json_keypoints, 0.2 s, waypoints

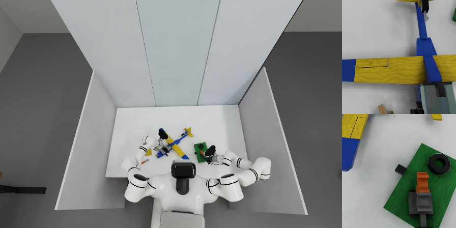R 245 -236 71, 20 17 -96, 66 -75 1, 13. L 338 107 51, 6 -33 -94, -78 -61 16, 44. Camera -90 41 1522, 46 2 -89, 0 -100 -2
{"right": {"points": [220.3, -256.3, 187.2, 233.7, -223.5, 71.4, 255.5, -248.2, 71.6]}, "left": {"points": [331.6, 146.0, 164.5, 313.5, 87.4, 56.6, 363.2, 126.2, 46.1]}}

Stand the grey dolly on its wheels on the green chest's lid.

{"right": {"points": [218.8, -255.0, 184.0, 228.2, -217.6, 68.2, 257.5, -250.5, 68.4]}, "left": {"points": [332.0, 146.7, 164.7, 331.1, 101.3, 53.1, 346.6, 113.4, 49.8]}}
